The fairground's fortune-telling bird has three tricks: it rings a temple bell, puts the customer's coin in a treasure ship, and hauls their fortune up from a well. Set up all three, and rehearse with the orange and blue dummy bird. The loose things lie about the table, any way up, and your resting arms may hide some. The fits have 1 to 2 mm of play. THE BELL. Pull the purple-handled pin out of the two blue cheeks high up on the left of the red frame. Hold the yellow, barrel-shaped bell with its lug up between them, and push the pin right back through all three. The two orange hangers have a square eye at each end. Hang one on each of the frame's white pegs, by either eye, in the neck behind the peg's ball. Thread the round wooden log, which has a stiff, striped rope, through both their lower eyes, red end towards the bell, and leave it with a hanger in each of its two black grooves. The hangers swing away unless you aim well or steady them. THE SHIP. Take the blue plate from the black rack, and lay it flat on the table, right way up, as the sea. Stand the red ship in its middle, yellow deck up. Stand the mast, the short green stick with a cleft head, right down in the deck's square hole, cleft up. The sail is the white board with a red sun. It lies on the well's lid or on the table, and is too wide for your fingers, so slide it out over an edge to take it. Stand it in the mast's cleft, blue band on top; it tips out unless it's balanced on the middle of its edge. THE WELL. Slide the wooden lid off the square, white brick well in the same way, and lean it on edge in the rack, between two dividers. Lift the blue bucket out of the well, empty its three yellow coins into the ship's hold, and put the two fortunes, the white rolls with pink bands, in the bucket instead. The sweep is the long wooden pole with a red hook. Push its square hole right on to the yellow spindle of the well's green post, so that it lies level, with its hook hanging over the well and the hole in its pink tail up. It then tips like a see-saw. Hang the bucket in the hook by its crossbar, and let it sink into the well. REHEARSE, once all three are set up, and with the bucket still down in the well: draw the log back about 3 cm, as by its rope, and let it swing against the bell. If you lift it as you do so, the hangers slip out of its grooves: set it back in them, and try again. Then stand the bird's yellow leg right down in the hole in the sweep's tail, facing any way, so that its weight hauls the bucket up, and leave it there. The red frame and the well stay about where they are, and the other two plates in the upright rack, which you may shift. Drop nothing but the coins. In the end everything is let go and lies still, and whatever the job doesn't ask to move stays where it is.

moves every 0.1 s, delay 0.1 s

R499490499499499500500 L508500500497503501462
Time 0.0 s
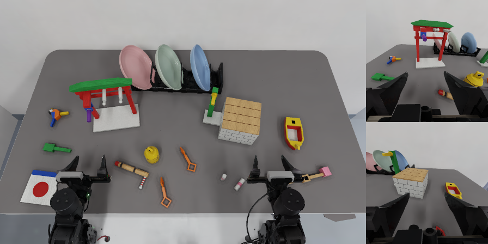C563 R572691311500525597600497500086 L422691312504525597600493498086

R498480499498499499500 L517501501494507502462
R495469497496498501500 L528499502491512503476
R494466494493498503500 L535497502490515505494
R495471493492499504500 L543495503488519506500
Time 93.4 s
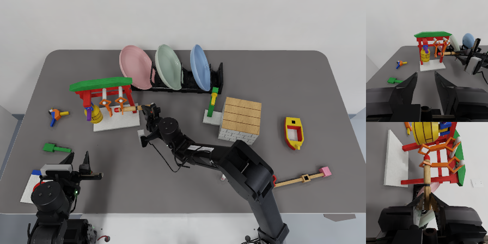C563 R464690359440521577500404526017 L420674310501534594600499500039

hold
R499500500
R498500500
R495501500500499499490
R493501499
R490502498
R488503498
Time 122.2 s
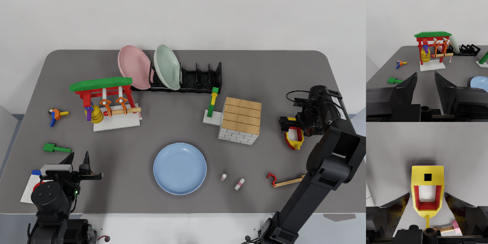C563 R611716343499600498599501487085 L420673310501534594600499500040

R500507501
R500504501
hold
R499501501501500500460
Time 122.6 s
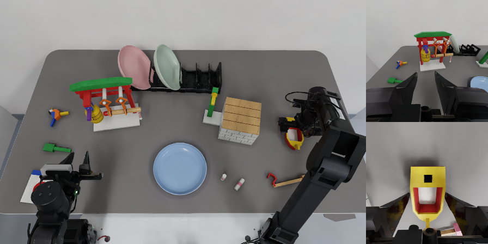C563 R611717344499600498599501487085 L420673310501534594600499500040

R499501500500500500460
R499500501500500500460
R500499501500500500460
R500499501500500500460
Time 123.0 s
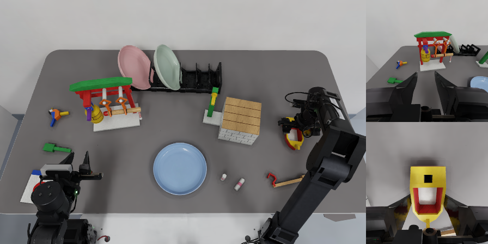C563 R611718344499600498599501487066 L420673310501534594600499500040

R499500500500500500460
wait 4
R500493500
R500487500
R497477499501501500490
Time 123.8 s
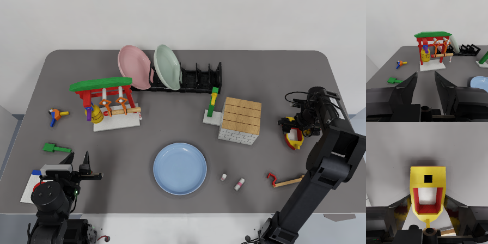C563 R611717344499600498599501487066 L420673310501534594600499500040

R494469498501502500490
R485464494501506501490
R477463489502509501490
R466465483502513502490
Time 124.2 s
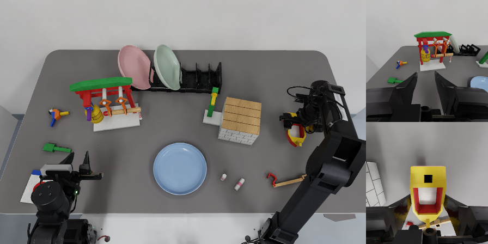C563 R607706342499600499598501483066 L420673310501534594600499500040

R459467479502516502490
R455471476501520503490
R454473474502522503490
R454477473501525503490
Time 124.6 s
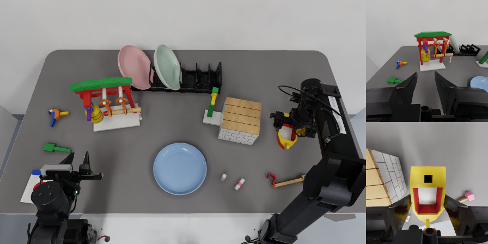C563 R591693334497600502593504464066 L420673310501534594600499500040

R454479473501527503490
R452485477500530503490
R451488480499531502490
R449494486498532502490
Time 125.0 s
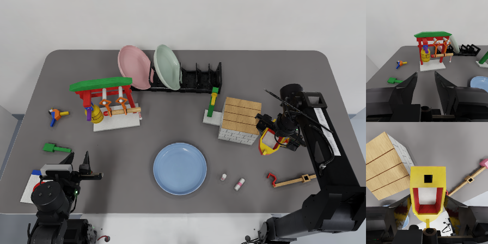C563 R572686325495600505577507437066 L420673310501534594600499500040

R449498490498533501490
R449503491499531500490
R449506491500529499490
R450509490501528499490
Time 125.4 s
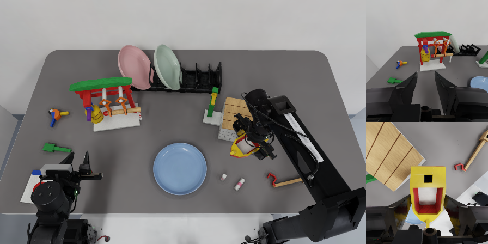C563 R551686320494600504550507414066 L420673310501534594600499500040

R450511488502527500490
R451513488501527500490
R450514490500527500490
R450517493499527500490
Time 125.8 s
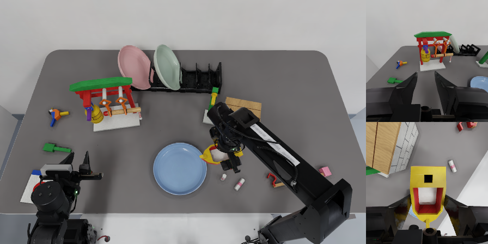C563 R529691314494600505522506403066 L420673310501534594600499500040

R450518495499527500490
R452520497498527499490
R455522497498525498490
R465521497498521498490
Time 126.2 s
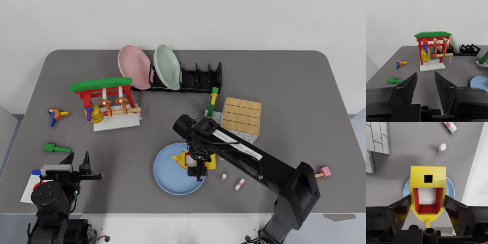C563 R509699310495600503492503400066 L420673310501534594600499500040

R473519497499517498490
R486514499500511498490
R494510500500506499490
R500504502500503499490
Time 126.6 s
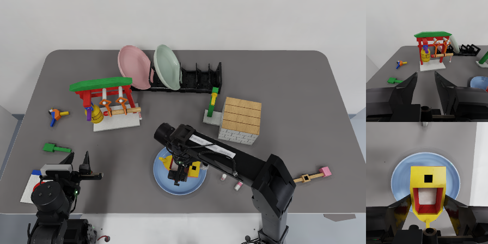C563 R499707308497600502475501403066 L420673310501534594600499500040

R502502501
R503501501
R503500501
R503500501
R503499501
R503499501
R503500500
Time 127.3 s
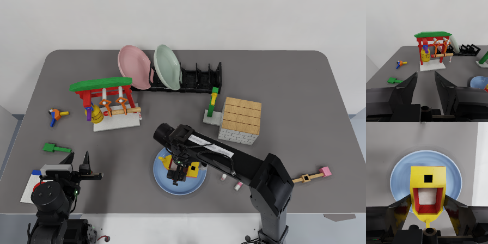C563 R499707309497600502473501404066 L420673310501534594600499500040

R502500500
hold
hold
hold
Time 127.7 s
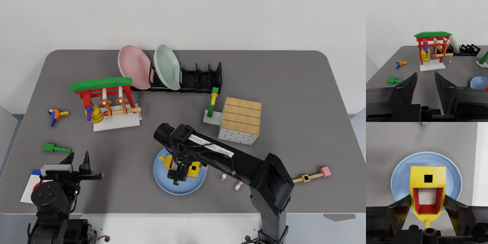C563 R499707309498600502473501404066 L420673310501534594600499500040

hold
R500504500
R500508500
R499514500
R498515501501499500490
R498513501
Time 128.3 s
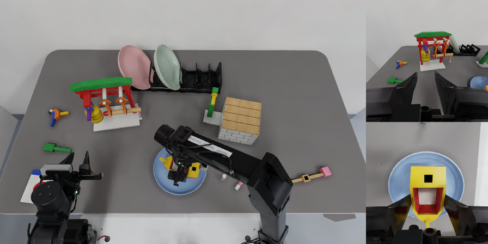C563 R499711309499600502473501404066 L420673310501534594600499500040

R498508501
R498507500
R498508500
R498509500
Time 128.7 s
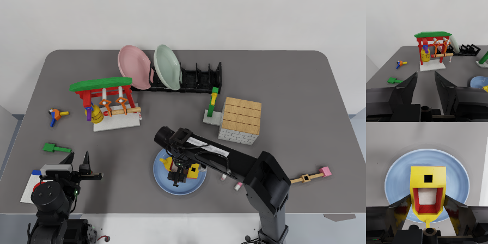C563 R499714309499600502473502404066 L420673310501534594600499500040

R499508500
R499506499
R499505499
R499504500
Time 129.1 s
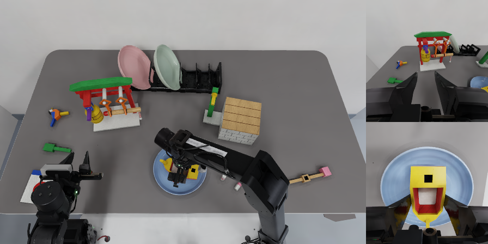C563 R499716309499600502473502404066 L420673310501534594600499500040

R499502500
R499502500
R499502500
R499502500
R499502500
R499502499
R499502499
R499502499500500500520
R499502500500500500520
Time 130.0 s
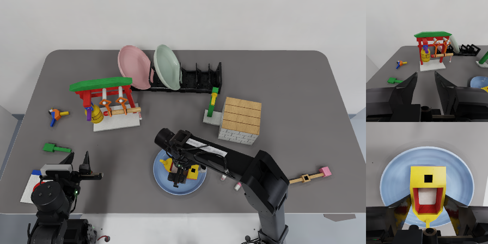C563 R499716309498600503473502404067 L420673310501534594600499500040

R499501499500500500516
R501498499
R501498500
R501498500
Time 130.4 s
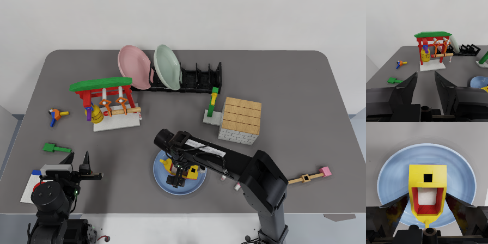C563 R498717309498600503473502404085 L420673310501534594600499500040

R501498500
R501494500
R501491500
R500484500
